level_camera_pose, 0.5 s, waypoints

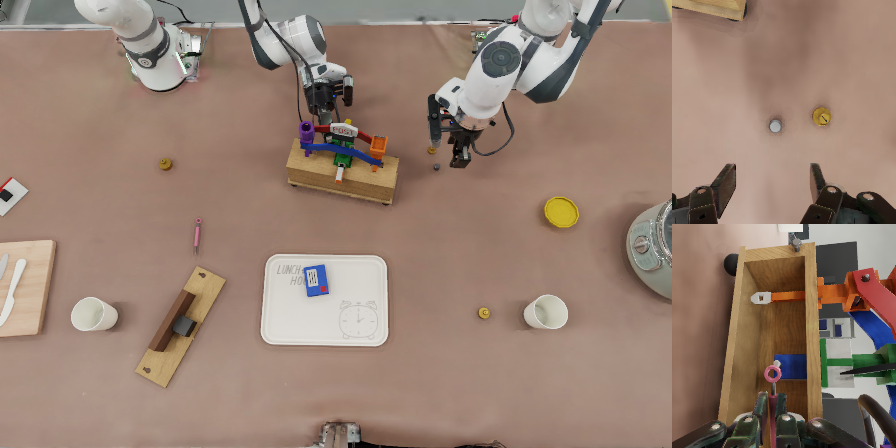R -32 974 552, 21 15 -97, 2 -99 -15, 8. L 283 966 531, 0 100 0, -1 0 100, 60. Camera 1050, -2 94 33, 100 2 0
R492743388521515403502401485008 L571741383500600500499500600060

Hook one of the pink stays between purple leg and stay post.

R495743385503514401502401486000 L571741383500600500500500600060
